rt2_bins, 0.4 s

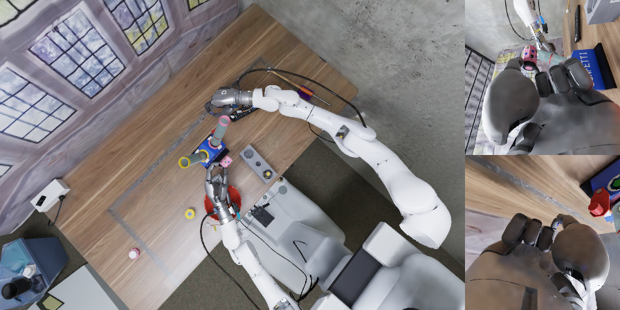R 703 -125 107, 12 46 -88, -99 0 -13, 0, tips -38 -157 229, -39 -162 228, -17 -140 135, 2 -140 134, 18 -144 125. L 498 20 199, 20 -93 32, 85 1 -52, 29, tips -60 146 228, -59 185 228, -28 144 137, -6 147 132, 11 152 128. Camera 395 82 1123, 11 -13 -98, -74 -68 0

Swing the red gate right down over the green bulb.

0 120 158 122 129 115 129 255 128 128 128 128 128 128 128 128 128 128 128 128 128 128 128 128 128 128 128 128 128 255 128 128 128 128 128 128 128 128 128 128 128 128 128 128 128
